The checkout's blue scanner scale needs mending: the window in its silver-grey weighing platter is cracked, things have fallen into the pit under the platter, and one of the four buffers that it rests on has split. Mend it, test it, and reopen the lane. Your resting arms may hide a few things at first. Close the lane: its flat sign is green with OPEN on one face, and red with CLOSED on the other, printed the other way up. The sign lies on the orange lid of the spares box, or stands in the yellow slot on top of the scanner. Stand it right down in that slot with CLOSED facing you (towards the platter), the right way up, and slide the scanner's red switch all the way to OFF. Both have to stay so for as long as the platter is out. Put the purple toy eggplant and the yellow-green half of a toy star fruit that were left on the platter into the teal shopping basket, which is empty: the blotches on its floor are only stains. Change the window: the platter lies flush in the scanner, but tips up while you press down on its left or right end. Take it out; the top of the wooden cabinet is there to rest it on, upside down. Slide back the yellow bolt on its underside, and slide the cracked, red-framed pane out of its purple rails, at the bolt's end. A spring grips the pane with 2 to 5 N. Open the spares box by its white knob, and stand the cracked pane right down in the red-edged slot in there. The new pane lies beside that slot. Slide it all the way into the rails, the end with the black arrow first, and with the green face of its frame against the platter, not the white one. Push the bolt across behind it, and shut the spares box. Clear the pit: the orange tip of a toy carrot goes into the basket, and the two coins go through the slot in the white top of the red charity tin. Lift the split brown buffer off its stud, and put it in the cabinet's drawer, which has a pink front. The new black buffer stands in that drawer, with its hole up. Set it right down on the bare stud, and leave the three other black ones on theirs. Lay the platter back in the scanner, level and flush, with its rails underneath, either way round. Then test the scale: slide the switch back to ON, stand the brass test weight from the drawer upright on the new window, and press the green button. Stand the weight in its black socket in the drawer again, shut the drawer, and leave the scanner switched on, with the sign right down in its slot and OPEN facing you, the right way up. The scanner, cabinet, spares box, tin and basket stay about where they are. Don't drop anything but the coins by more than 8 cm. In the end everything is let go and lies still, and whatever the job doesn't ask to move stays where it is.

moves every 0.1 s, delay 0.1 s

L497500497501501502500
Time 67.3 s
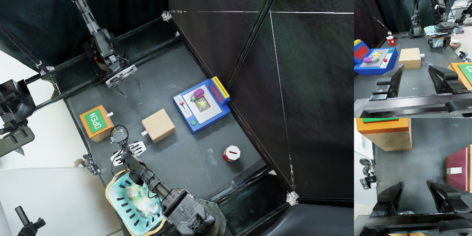C573 R437782298472588538587506548060 L451756354554525420417505445061

L494501494502503504500
L486500485503506508500
L482497478504508512500
L477497473507510515500
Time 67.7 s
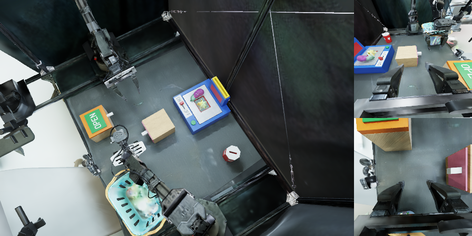C573 R437782298472588538587506548060 L446757351547533418413499450061

L476497473509510515500
L476498474511509515500
L477498474511508515500
L478498474512507515500
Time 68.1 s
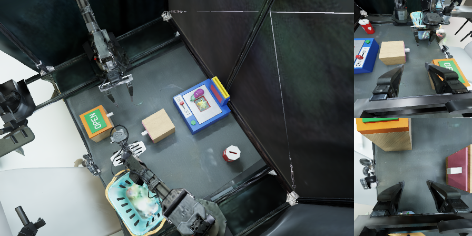C573 R437782298472588538587506548060 L438758344531549419410489458061

L478498474513506514500
L478498474515506513500
L478497475516507511500
L479498475517506509500
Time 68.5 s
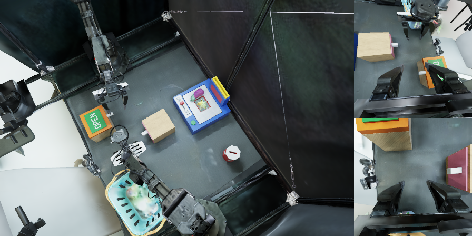C573 R437782298472588538587506548060 L429760335513570430410479462061

L479498475517506508500
L478498475518505506500
L479497475518505505500
L479499475519504503500
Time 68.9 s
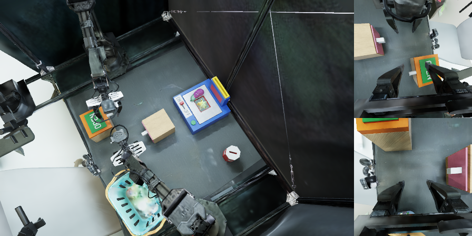C573 R437782298472588538587506548060 L420762327501585448410479462061

L479500476519503502500
L481500477518502500500
L484500480516502499500
L488499483513501498500
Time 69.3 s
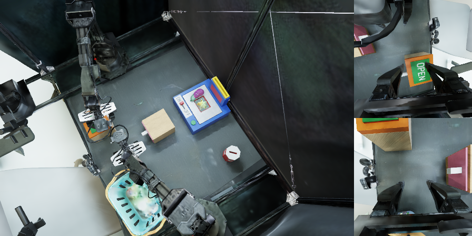C573 R437782298472588538587506548060 L414764321498595468409485461061

L491498487510500498500
L493498489507499498500
L496497491506499498500
L497497492505499498500
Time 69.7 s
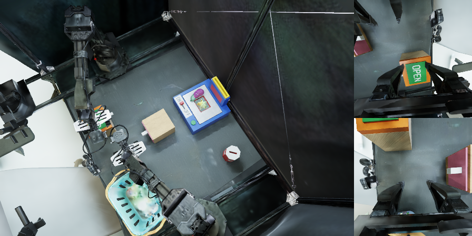C573 R437782298472588538587506548060 L410767318500599484409494459061

L497496492504500498500
L498493493
L498494494502500499500
L499496494503498499500
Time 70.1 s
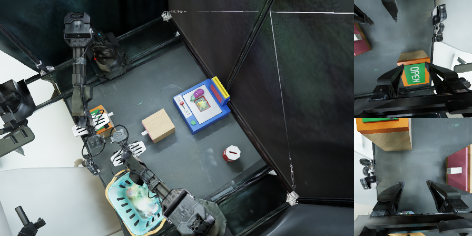C573 R437782298472588538587506548060 L409769317502600490409497458061

L499495495
L500492496
L501491496
L502490496
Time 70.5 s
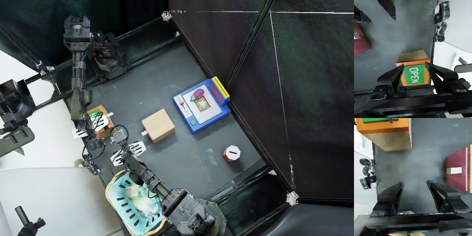C573 R437782298472588538587506548060 L408770316502600494410499457061

L501491496
L502491496
L501492497
L500493498
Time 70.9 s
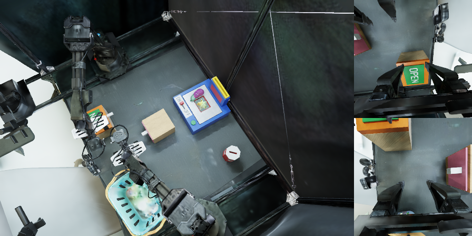C573 R437782298472588538587506548060 L408770316502600493410499457061

L500494499
L500495500
L501497500
L500498500
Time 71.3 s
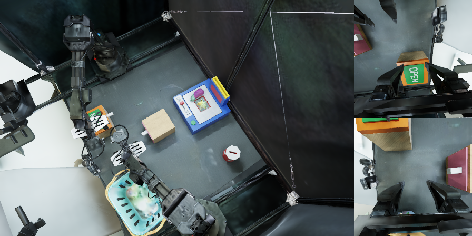C573 R437782298472588538587506548060 L409768315503600492410499457061

hold
hold
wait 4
L500503501500500500469
L500507502500499500469
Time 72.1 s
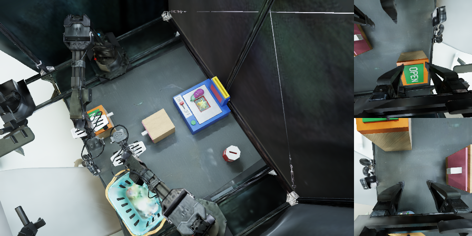C573 R437782298472588538587506548060 L409768315503600492410499457049

L501511503500498499481
L501515506501497499500
L502516507502497500500
L500514507
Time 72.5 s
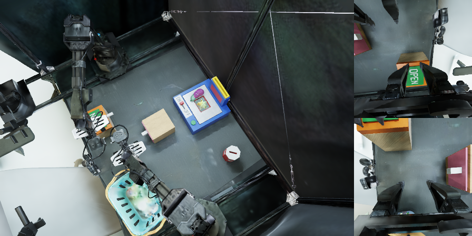C573 R437782298472588538587506548060 L409770315504599490411499454030

L500511506
L500509505
L500507504
L500508505
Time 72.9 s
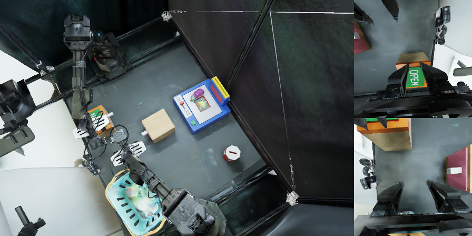C573 R437782298472588538587506548060 L409772316503599490411499454030

L500509505
L500509505
L500508505
L500508505
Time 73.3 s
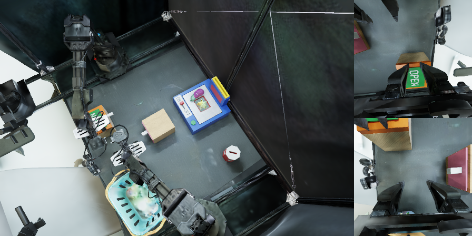C573 R437782298472588538587506548060 L409772316503599490411499454030

L500507505
L500505503
L500504502
L500504502
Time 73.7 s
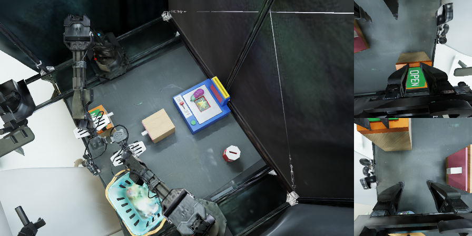C573 R437782298472588538587506548060 L409773317503600491411499454030

L500503501
L500502501
hold
hold
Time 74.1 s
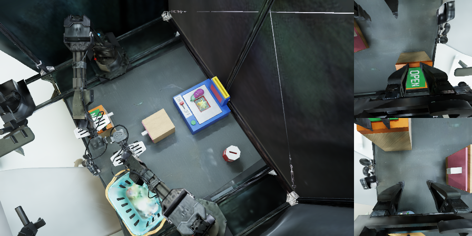C573 R438782298472588538587506548060 L409774317503600492411499454030

hold
R502495499
R505491497
R513481494
R519468492501501501500
R524464495500506501500 L500501500
R527466497499511500500 L500502501500499499500
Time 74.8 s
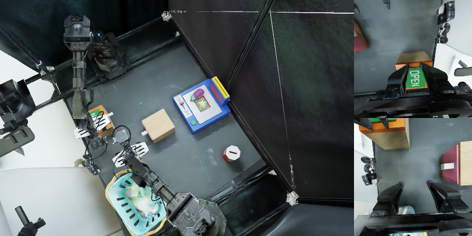C573 R442777296473589538588506547060 L409774317503600492411499454030

R530470502498516500500 L499503503
R531473506498519500500 L497504505
R532475509497521500500 L493503511
R531474509497522500500 L491503516
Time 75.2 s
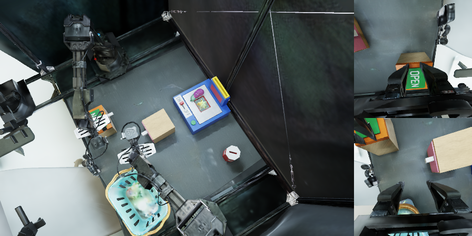C573 R454768297483591539597507524060 L409774317505599490412499452030

R530471511498522501500 L488503521
R529469511499522501500 L485504523
R529469511499522501500 L485505522
R530470511499522500500 L486505521
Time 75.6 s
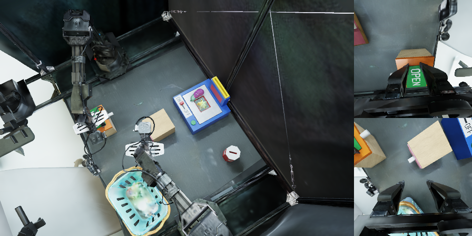C573 R465761301494592538600508496060 L407774322505599490413499452030

R530469512499522500490 L487505517
R530470512498522500490 L489505514
R530469511499522500493 L491505510
R531470511499522501500 L492505508503502500500
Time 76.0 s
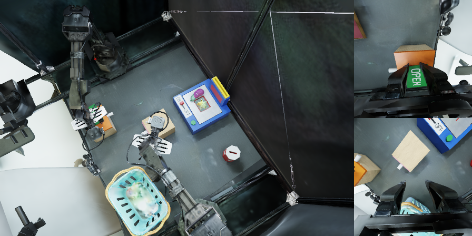C573 R475753304505594534595506468051 L405774326505599489413499452030

R530470510498522501500 L493505507503502500500
R530470510498522500500 L494505506
R530471510498522500500 L494501505
R530473509498522500500 L495497504
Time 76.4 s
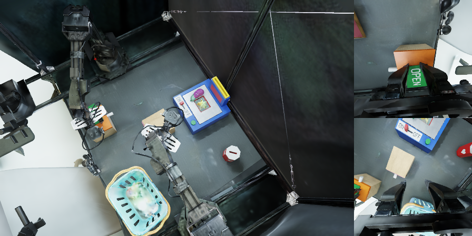C573 R485746307513595529584505446051 L405774326505599490412499452030

R530476509497523500500 L495490503501500502500
R530476509497523500500 L496482500498498504500
R529477509497522500500 L496479498492495508500
R529477509497521499500 L497477496487492511500
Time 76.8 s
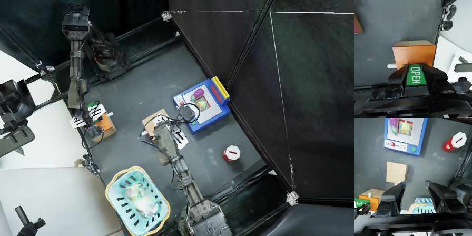C573 R497737310520596520563503422051 L402771328500600491414495450030

R522482508497516499500 L499481498485488512500
R515487506498511499500 L498485501485487513500
R507492503499505500500 L496488502485486513500
R503495502 L496489503486486513500
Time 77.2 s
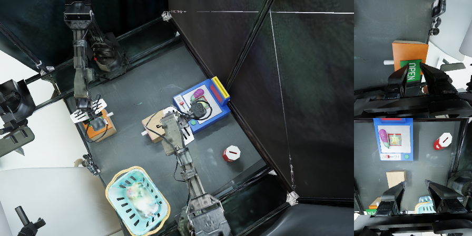C573 R504733312523596514550500414051 L401766328487596474424474440030

R501496502 L496490504486485513500
R500496501 L496491505486484513500
R500497501 L496491505486484513500
R500497501 L496492505486484512500
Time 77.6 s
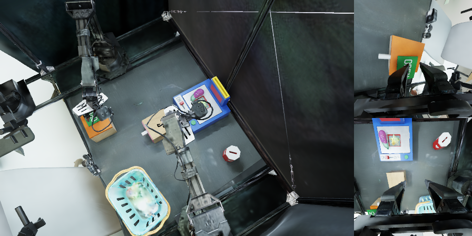C573 R504733312523596513550500413051 L399764330479588457442454433030

R500498501 L496493505486483512500
L496494506487483511500
L495494506487483511500
L495495507487483511500
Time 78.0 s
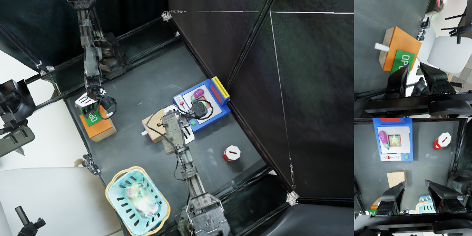C573 R504732313523596514550500413051 L398762333477577440464436432030

L493496508487483511500
L491496510487484510500
L489497513487485510500
L489498514486485509500
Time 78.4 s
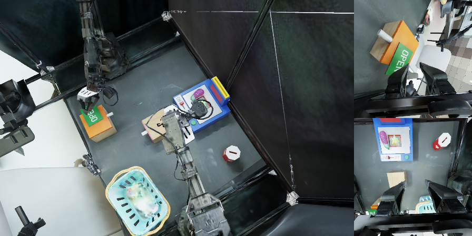C573 R504732313523596514550500413051 L396760337482563425487422438030

L487499517485486510500
L486500518485488510500
L486502519486489512500
L486503520487491512500
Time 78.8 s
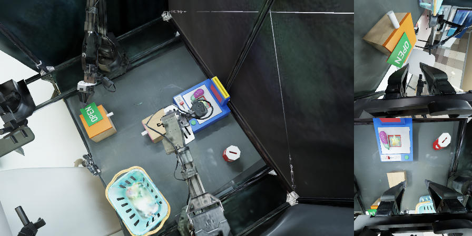C573 R504732313523596514550500413051 L392759342488549414508414450030

L485506521491491510500
L486508521494491509500
L489513518499489503500
L494517514503487497500
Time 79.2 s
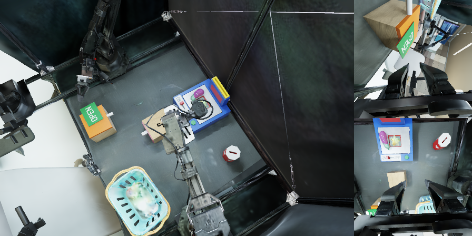C573 R504732313523596514550500413051 L386760350492537407529412462030

L497514509503491495500
L499511503503489491500
L500510499503486489500
L497508499502490490500
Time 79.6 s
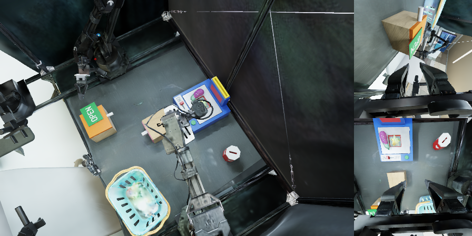C573 R504732313523596514550500413051 L387765353506542409528412462030

L498506498501490490500
L500506497501488489500
L499504497501489490500
L500505496500488490500
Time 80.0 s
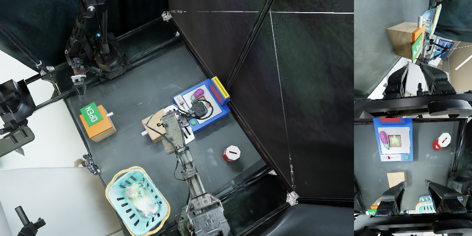C573 R504732313523596514550500413051 L387768352526542413524410464030

L501505496500485489500
L500504497500490491500
L499502498500493494500
L498501498500495495500
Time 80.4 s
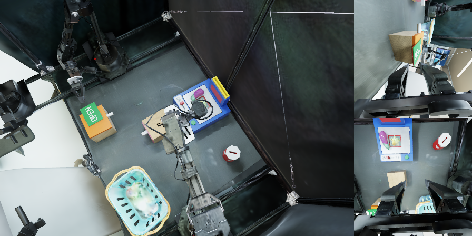C573 R504732313523596514550500413051 L388770351542539418521408466030

L499501499500497496500
L499500499500499497500
hold
hold
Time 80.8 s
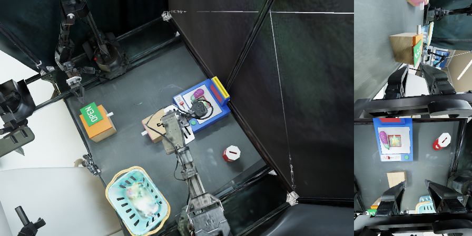C573 R504732313523596514550500413051 L388770351545538419520408467030

hold
hold
hold
hold
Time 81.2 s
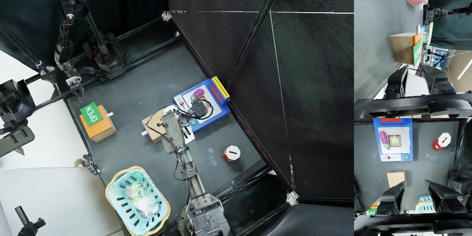C573 R504732313523596514550500413051 L388770351545538419519407467030

hold
L501501496500498499500
L502502491501496499500
L506504484501494500500
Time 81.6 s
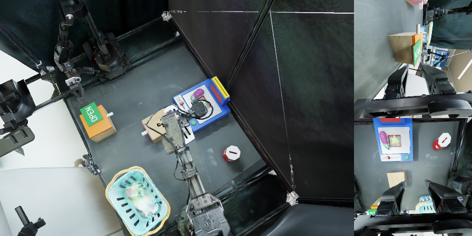C573 R504732313523596514550500413051 L387770350546538420518407467030

L510506479501493500500
L510506482500495500500
L509505486
L505500493500499501494
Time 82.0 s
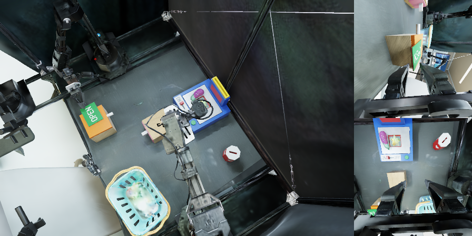C573 R504732313523596514550500413051 L389772345551538422519407467030

L504496496500499501494
L503489497500499501489
L503484497500499501491
L505481496499498502495
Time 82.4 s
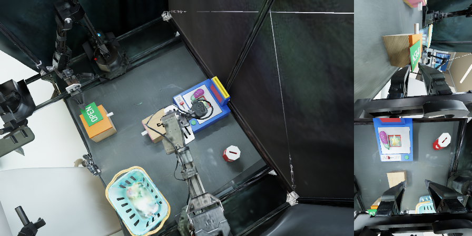C573 R504732313523596514550500413051 L390769343551538422518408467017

L506480495499498502500
L506484495
L505487496
L504492497
